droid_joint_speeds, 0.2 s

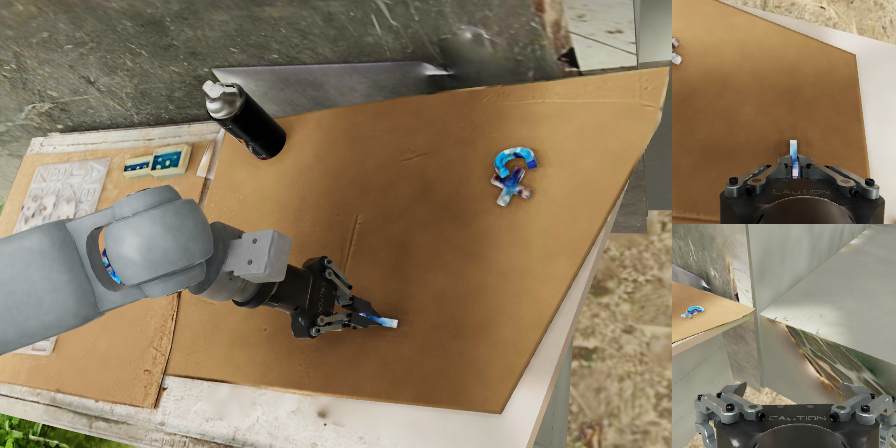R joints -108 44 86 87 30 -7 -71, 296 -557 223, 70 41 -58, 51 -86 1, 101. L joints 14 -34 53 -108 -18 39 37, 320 107 30, 1 -36 -93, -100 -3 0, 7. Camera 175 -202 704, 33 47 -82, 18 -88 -44

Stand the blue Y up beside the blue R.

[0.00, 0.00, 0.00, 0.00, 0.00, 0.00, 0.00, 0.00, -0.20, -0.07, 0.28, 0.04, -0.19, -0.01, -0.20, 1.00]
